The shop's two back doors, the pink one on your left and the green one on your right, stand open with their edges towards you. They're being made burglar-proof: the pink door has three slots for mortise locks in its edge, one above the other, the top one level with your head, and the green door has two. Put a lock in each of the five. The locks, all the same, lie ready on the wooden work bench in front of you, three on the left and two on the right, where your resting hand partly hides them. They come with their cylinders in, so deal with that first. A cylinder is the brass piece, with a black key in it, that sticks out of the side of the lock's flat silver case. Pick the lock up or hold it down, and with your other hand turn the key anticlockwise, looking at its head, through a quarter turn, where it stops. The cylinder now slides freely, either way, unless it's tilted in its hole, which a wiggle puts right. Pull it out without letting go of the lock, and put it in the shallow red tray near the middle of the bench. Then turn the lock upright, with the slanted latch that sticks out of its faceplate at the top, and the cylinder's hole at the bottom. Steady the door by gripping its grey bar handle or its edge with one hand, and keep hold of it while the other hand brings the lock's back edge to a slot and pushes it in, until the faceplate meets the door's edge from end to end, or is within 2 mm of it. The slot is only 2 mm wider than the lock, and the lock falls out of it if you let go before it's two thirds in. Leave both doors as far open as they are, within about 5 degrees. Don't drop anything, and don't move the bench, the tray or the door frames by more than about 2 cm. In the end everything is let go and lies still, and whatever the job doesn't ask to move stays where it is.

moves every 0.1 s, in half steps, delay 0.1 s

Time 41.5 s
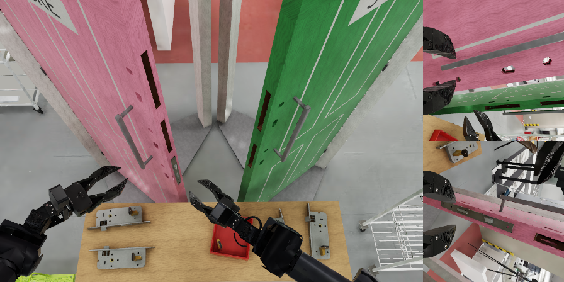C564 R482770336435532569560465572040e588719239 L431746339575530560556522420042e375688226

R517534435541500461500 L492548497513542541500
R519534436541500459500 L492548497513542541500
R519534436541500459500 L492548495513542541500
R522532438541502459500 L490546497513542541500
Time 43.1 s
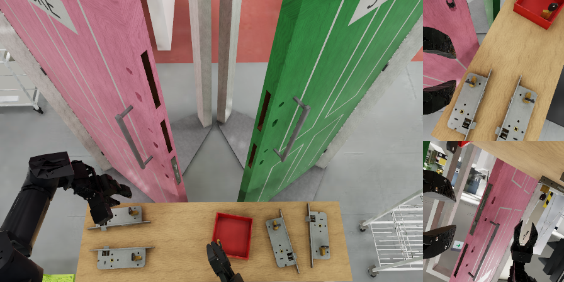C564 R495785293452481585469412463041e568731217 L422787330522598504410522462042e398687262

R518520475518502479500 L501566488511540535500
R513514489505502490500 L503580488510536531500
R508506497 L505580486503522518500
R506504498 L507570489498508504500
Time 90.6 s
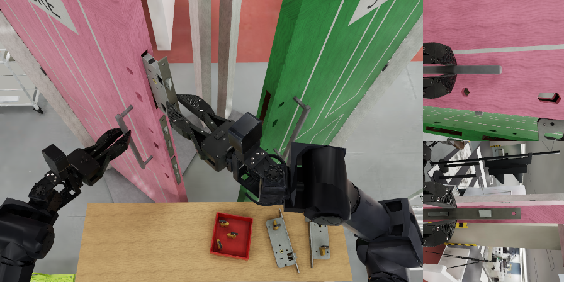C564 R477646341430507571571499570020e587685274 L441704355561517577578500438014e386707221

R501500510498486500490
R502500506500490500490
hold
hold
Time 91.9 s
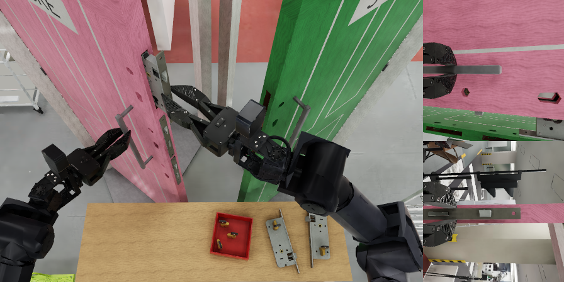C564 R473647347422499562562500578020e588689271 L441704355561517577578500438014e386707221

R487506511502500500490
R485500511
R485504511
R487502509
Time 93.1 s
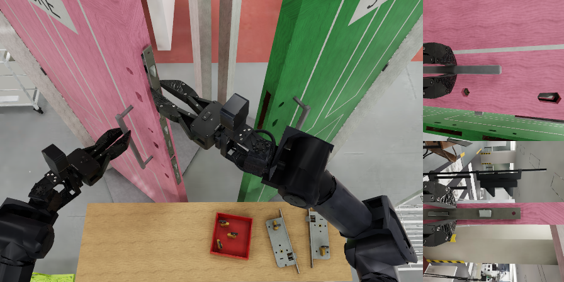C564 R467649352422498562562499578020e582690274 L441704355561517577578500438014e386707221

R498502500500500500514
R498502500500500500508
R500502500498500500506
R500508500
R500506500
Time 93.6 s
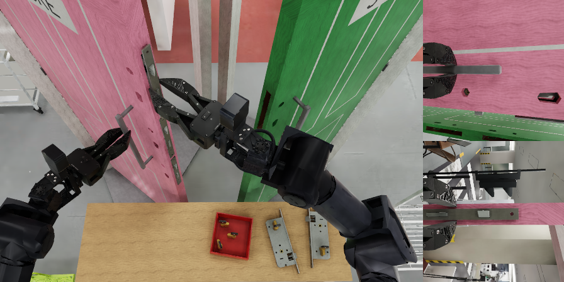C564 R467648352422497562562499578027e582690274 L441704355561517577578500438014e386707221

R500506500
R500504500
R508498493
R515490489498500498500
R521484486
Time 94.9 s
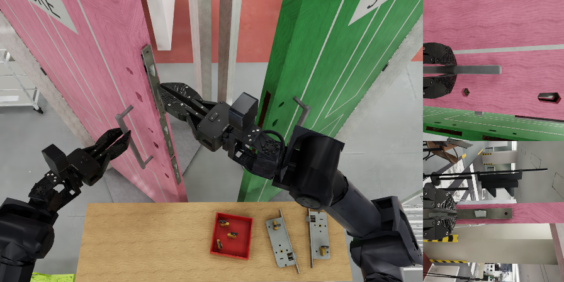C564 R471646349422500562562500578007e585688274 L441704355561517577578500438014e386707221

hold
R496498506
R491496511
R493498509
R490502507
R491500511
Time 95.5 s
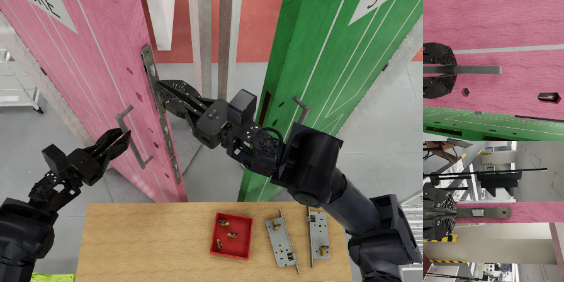C564 R470645350422500562562500578007e584687274 L441704355561517577578500438014e386707221

R491500509
R490504505
R486508501
R490508501
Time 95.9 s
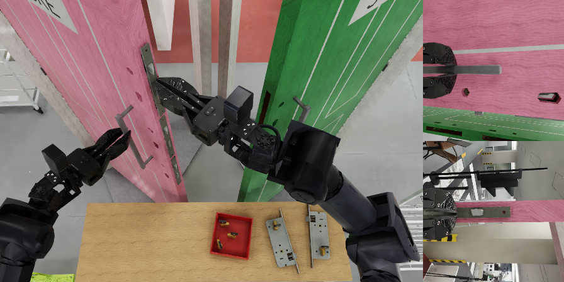C564 R468645351422500562562500578007e582687275 L441704355561517577578500438014e386707221

R494506500
R498504502
R498504500
R498504500
R498504500
R498504500
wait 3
L500500500500500500529
L500500500500500500529
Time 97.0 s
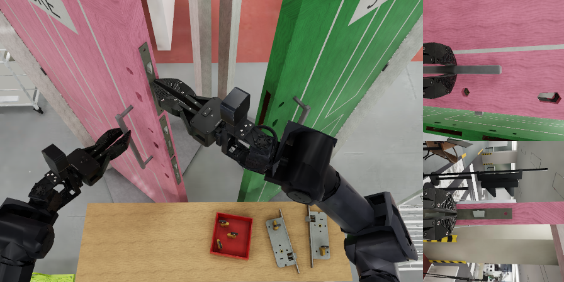C564 R467646351422500562562500578007e582687275 L441704355561517577578500438015e386707221

L500502498500500500525
L500504500500500500512
L498504500
L498504500
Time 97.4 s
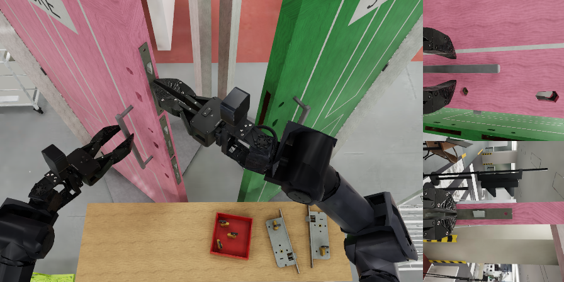C564 R467646351422500562562500578007e582687275 L442704355562516577578500438041e386707221

L498504500
L498504500
hold
R521500484500500500514 L482496479
R542500469500500500514 L467492456
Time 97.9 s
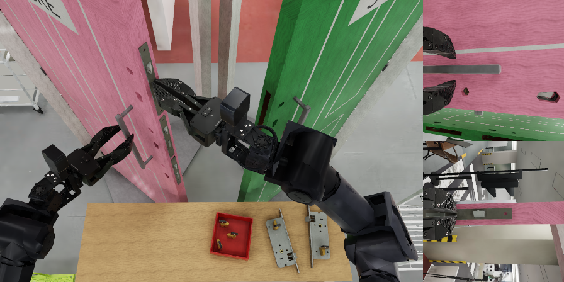C564 R468646351422500562562500578008e583687274 L441704354561516577578500438042e386707219

R569514453500498494527 L469512428494500494500
R582530442499496490521 L481540411485500487500
R581564452499490482520 L520578416476498478500
R571590463496486474511 L549600432474498470500
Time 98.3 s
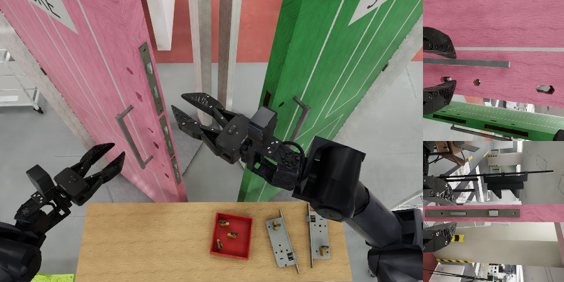C564 R481652342420505560560498580033e595688267 L437708341562517577578491438042e385707207

R568608477494488470506 L570610439471500466500e560554447
R561606478494486470500 L572608445472498468500e565550453
R559612478494486468500 L574604446474498468500
R559614478494486468500 L574604444474498468500
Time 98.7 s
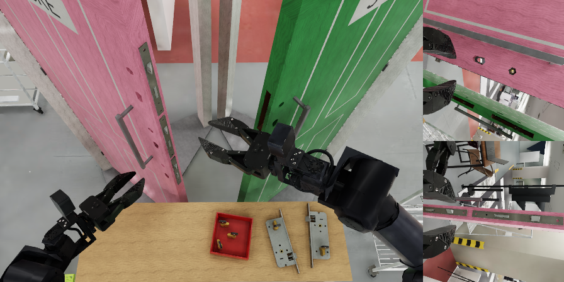C564 R494674336417525550550490586041e609685256 L449729330565517575574463444042e395716196

R559614478492484471500 L572608445471498466500
R559614478492484471500 L572608447471498466500
R561614480492486471500 L572608447472498468500
R559614478492486471500 L572606447472498468500
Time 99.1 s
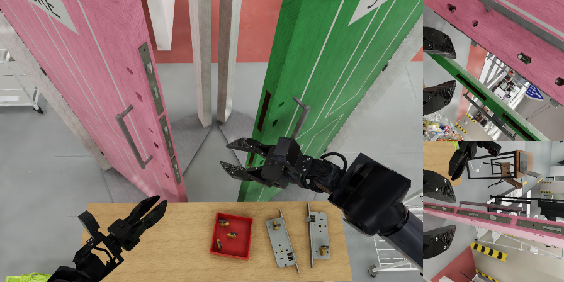C564 R505698332420545539536485592041e616681249 L463750319567515573563437455042e407722189

R559614478492486469500 L572604447474498468500
R559614478492486469500 L570604447474498468500
R559612478492484471500 L561586455476500474500
R559610478492484471500 L548570464480500477500
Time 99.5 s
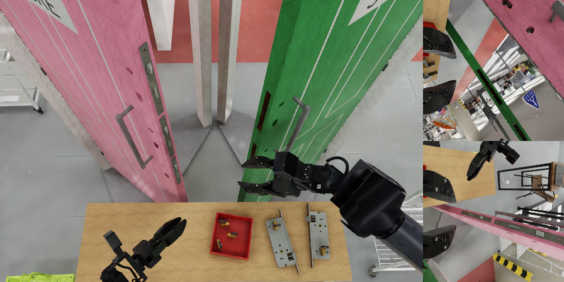C564 R517721327428564528523483596041e618680246 L477770309569514571548418469042e418725185

R559612480492486471500 L525534484491500489500
R559610480492486471500 L510510497
R559610478492484471500 L500496504
R557610478492484471500 L500496502e482496505
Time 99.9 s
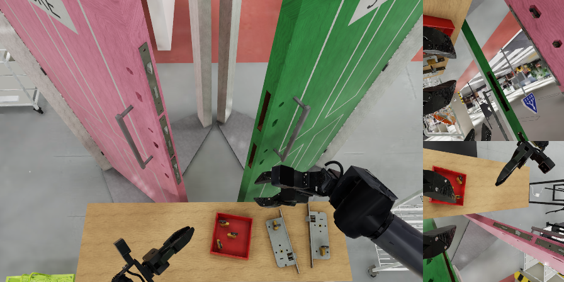C564 R530745323442580517508485599041e618681245 L481777305570513570542413475042e421727186

R557612478492486471500 Le478496506
R557610478492486471500
R557610478492484471500
R559610480492484471500
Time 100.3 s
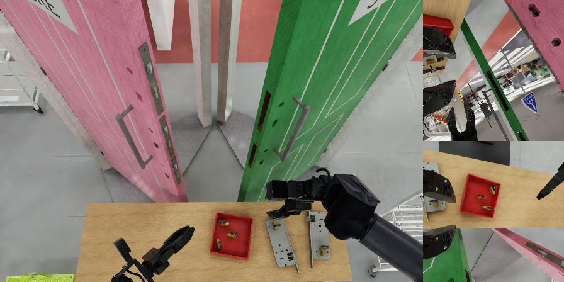C564 R542768318459591507494490599041e615685247 L481777306570513570542413474042e419726186

R559610480492486473500
R557610480492486473500
R545606483494490478500 Le482496505
R533602486495492482500 Le482496505
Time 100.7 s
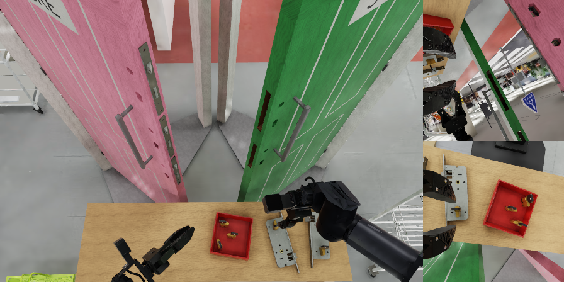C564 R553790315478598499482497598041e610691250 L481776306570513570542413474042e419726186

R520584493497496490500
R508566497
R506534502
R504510502
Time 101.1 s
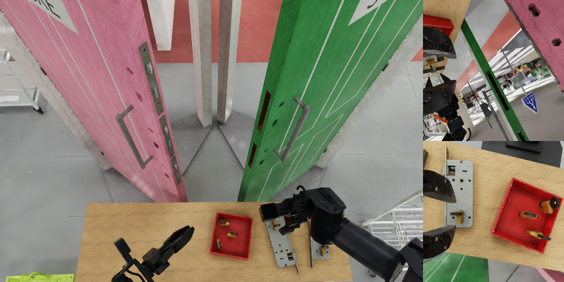C564 R556806313484599497479500598041e605697252 L481777306570513570542413474042e417726187

R500496504
R498496504
R498496504
R498496506
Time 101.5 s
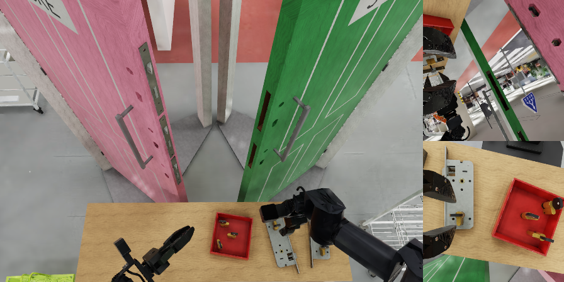C564 R556807313484599497480500598041e604697252 L481777306570513570542413474042e417726187

R498496504
R498496504
R500496504
R500498502
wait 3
R502512500500500500496
R502524500
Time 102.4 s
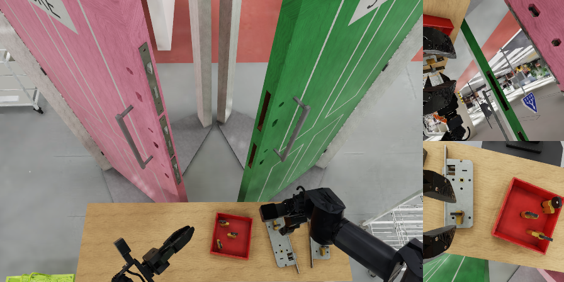C564 R556807313484599497480499598041e604698252 L481777306570513570542413474042e417726187

R500532498498500500492
R500534496498500500493
R502534496500500500491
R504534494498500500493
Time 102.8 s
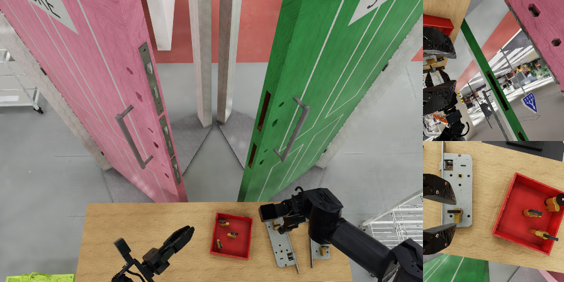C564 R556812314483599497480499598034e601700253 L481777306570513570542413474042e417726187

R503522492498500500468
R502510494500502498470
R500506494500500500479
R500504496500500500495
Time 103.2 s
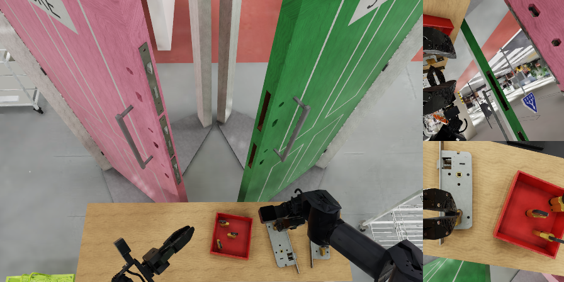C564 R556815314484599497480500598006e600701253 L481777306570513570542413474042e417726187

R500502498500500500495
R500502498500500500495
R500478498
R498454498
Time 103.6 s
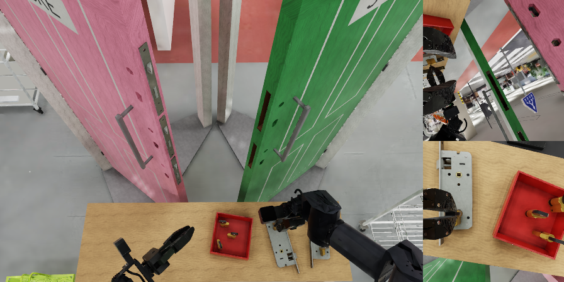C564 R556815313484599497480500598006e601700252 L481777306570513570542413474042e417726187

R492416505505500512495
R483386513510500521495
R479386518512518527495
R467400514510536531495 Le488498505
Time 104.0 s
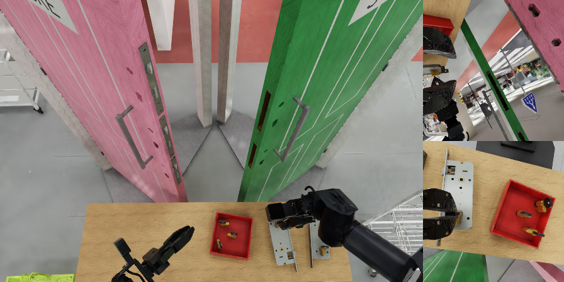C564 R556799314475597501484495599006e609695248 L481777306570513570542413474042e417725187

R465426511502550532495 Le488498505
R467442512498556528495
R467456514494558527495
R467460514492558527495
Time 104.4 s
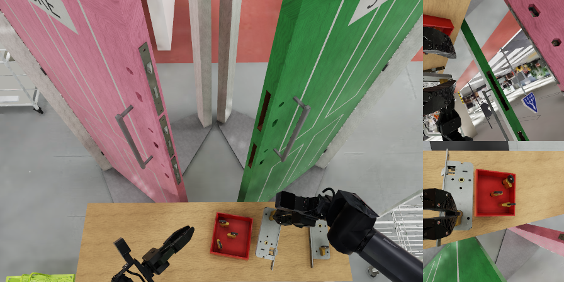C564 R550786315459590514523495597006e616692240 L481777306570513570542413474042e416725187

R469468516490560527495
R465470517488558527495
R465474517484558527495
R465474519482558529495
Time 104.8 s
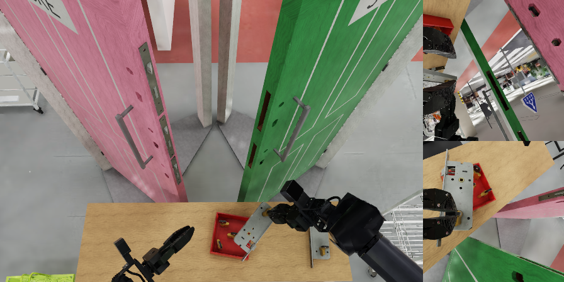C564 R544782317453584526562511578006e614697235 L481777306570513570542413474042e416725187

R466478523480558530495
R468482522480558528495
R466482523478558528495
R463484521476558528495
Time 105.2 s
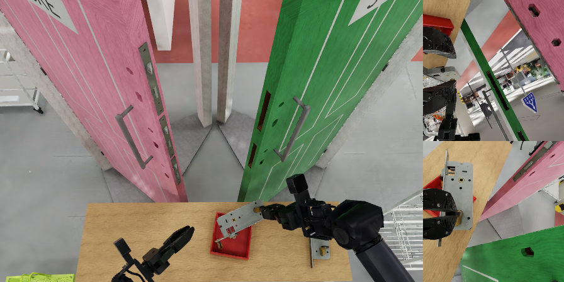C564 R538780320451580534584533543006e607708231 L481777306570513570542413474042e416725188

R462486523474558530495 L517504519
R460488523472558530495 L537508537
R456488525472556528495 L556504554
R452488526472554528495 L565506561
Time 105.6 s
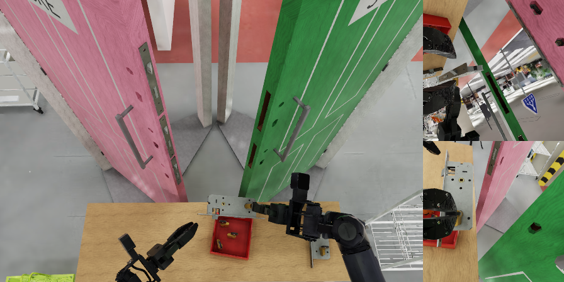C564 R531779323452579538585552498006e593720227 L485778310570514570542413475042e419727192

R452488524476544524495 L560504558
R457490521481534517495 L552502548
R473488516493518511495 L528500528e506504532
R485486509500504506495 L511498509e493500515
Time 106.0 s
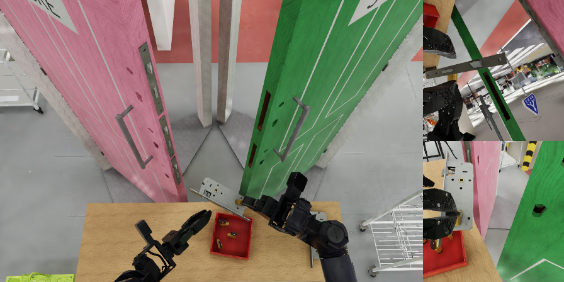C564 R523780326454580538574558466006e580727225 L496779320570513570542413475042e426731201

R494486506
R495486508
R495486508
R495486508
R496488506
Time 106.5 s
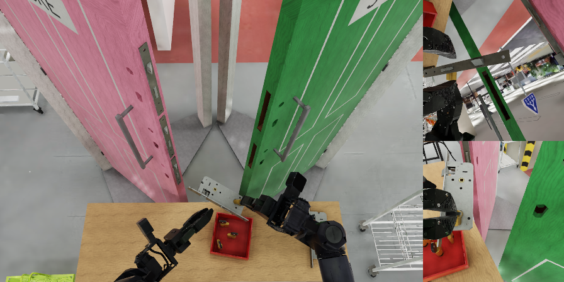C564 R522779327454580539573559465006e579727225 L496779321570513570542413474042e425731203

R498492504
R498494504
R498496502
hold
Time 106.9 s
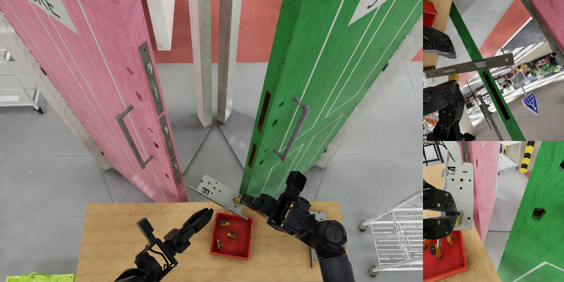C564 R522778327453579539572560466006e579727225 L496779321570513570542413474042e425731203

hold
hold
L509502507490494495500
L515502513479488491500
L526498520481488489500
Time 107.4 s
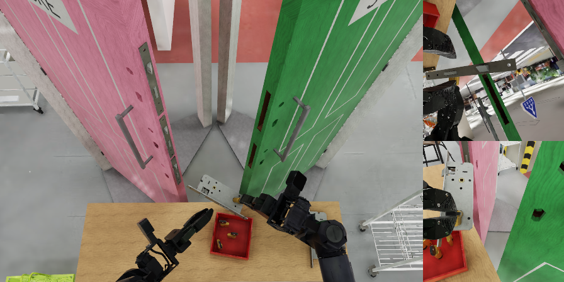C564 R522778327453579539572560466006e579727226 L497781321568516571541411481042e426731203

L526498528483488491500
L526502530492494495490e504502532
L524498532500498496490e493500541
L515504517500502502460
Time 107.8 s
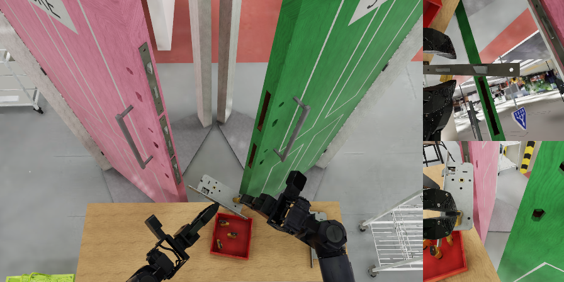C564 R522778327453579539572560466006e579727226 L502781326564519574537407492038e430732205

L511498507500502500464
L502498502500500500475
L500498502500500500481
L500498502500500500481
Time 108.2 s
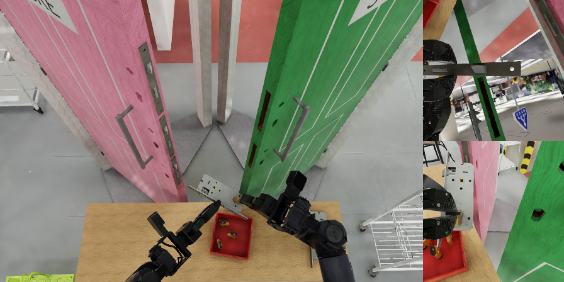C564 R522778327453579539572560466006e580727226 L503781328565520574537408492020e429732208

L500498502500500500481
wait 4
R498500502501488492495
R496500502503476482495
R492498507504464474494
R490500507504458470495
R490500507506450469495
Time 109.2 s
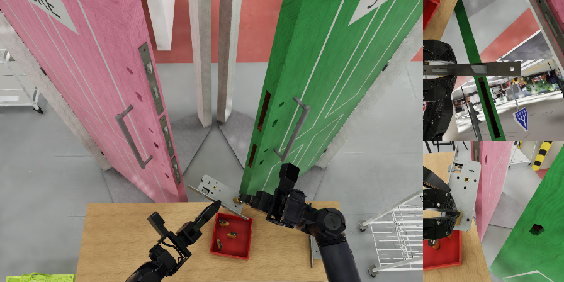C564 R521778328457584533585550482006e582723235 L503782328565520573537408492020e429732208

R490500507508442469495
R496502504516436479494
R500502504525434488495 L504498498
R504502502525434492495 L508498495
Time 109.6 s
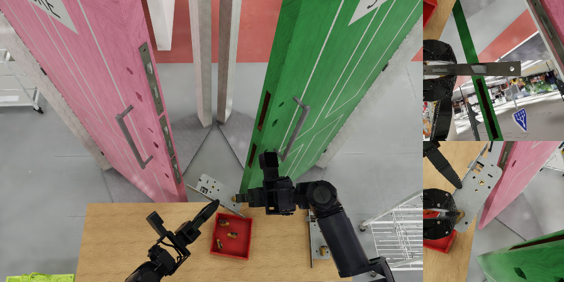C564 R519777329459588524590535524006e585714250 L502782328564520574538408492020e429732208

R504500502527432490495e561430536 L508498497
R502498502529430490495e563424534 L506498498
R502500500531428490495 L506498498
R498500500529432492495 L504500498
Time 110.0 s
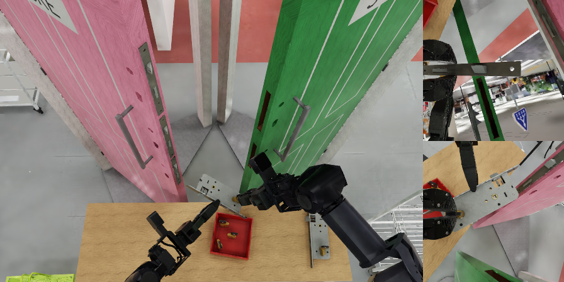C564 R520778329453586519569523569006e596702256 L503782328565520574538408492020e429732208

R498500500527436492495
R496500500522450494495
R496500500516462497495
R498492500508482499495
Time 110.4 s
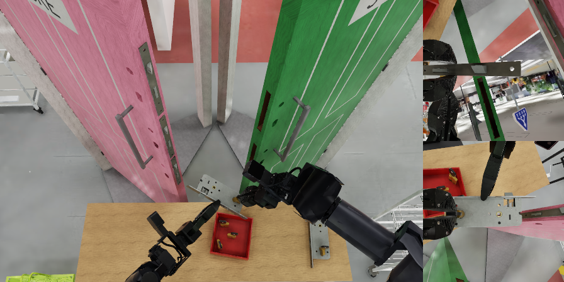C564 R521778329450585514537506593006e601693259 L503782328565520574538408492020e429732208

R502484500
R504472500
R504464502500500502495 L496500502
R504460502 L494500504
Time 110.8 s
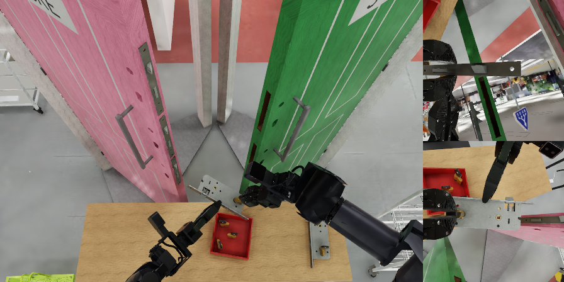C564 R522775328450586513533505594006e603691259 L504782328565520573537407492020e429732208

R506460504 L494500504
R519482511 L490498507
R513496509 L490498507
R508502505 L492500505
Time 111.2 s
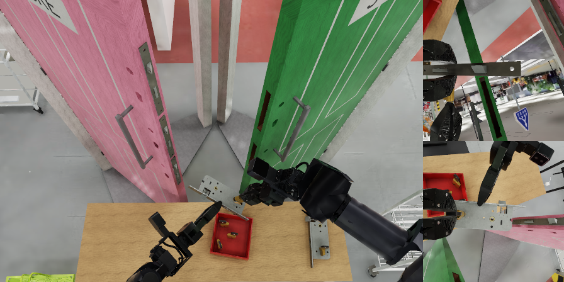C564 R522769327448585512532506595006e605688259 L504782327565520573537407492020e430732208

R509504507 L494500504
R511504509
R511504509
R507502508
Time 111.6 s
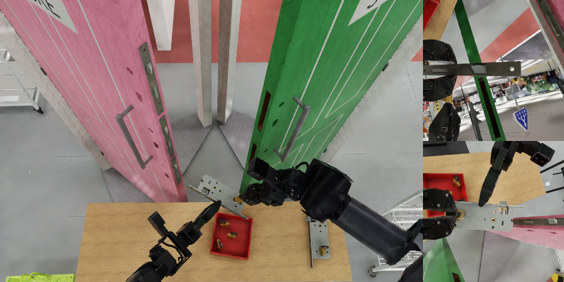C564 R522769327448585512532506595006e605688259 L504782328565520573537408492020e430732208

R504502504
R504502502
hold
hold
